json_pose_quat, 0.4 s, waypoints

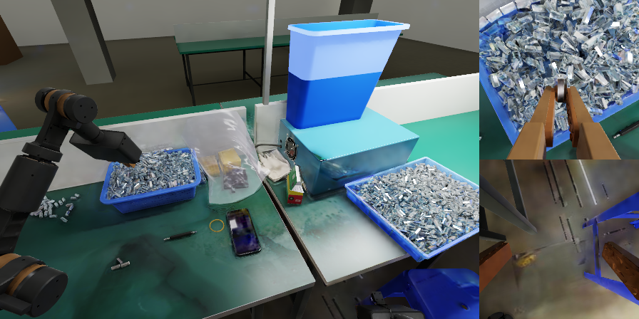R 512 -420 -257, 52 -1 -85, -2 -100 0, 72. L 774 326 168, 42 -11 -90, -24 -97 0, 8. Base. Camera 224 -1 590, 80 -1 -60, -3 -100 -2
{"right": {"position": [0.512, -0.420, -0.257], "rotation": [0.002, 0.962, -0.012, 0.272], "gripper": 0.072}, "left": {"position": [0.774, 0.326, 0.168], "rotation": [0.029, 0.967, -0.118, 0.222], "gripper": 0.008}, "base": [0.000, 0.000, 0.000]}

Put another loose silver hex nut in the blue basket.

{"right": {"position": [0.512, -0.419, -0.257], "rotation": [0.002, 0.962, -0.013, 0.272]}, "left": {"position": [0.787, 0.326, 0.150], "rotation": [0.031, 0.968, -0.118, 0.221], "gripper": 0.000}, "base": [0.000, 0.000, -0.001]}
